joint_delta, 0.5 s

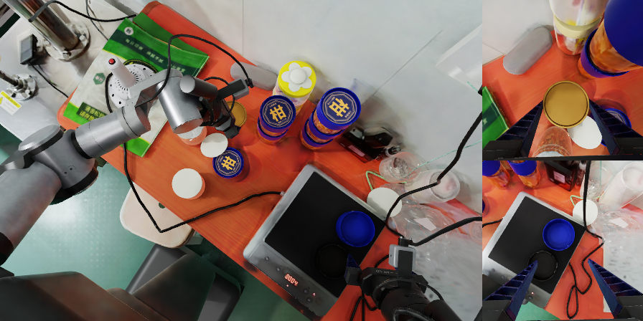R joints -2 -58 -13 -111 -67 79 -103, 367 -389 152, 43 20 -88, 42 -91 0, 103. L joints -48 29 -29 -76 40 70 86, 526 114 78, 41 -23 -88, -50 -86 0, 90. Camera 293 -59 885, 16 10 -98, 52 -85 0

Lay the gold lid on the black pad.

R500500500500500500500501 L552519491363505530487459
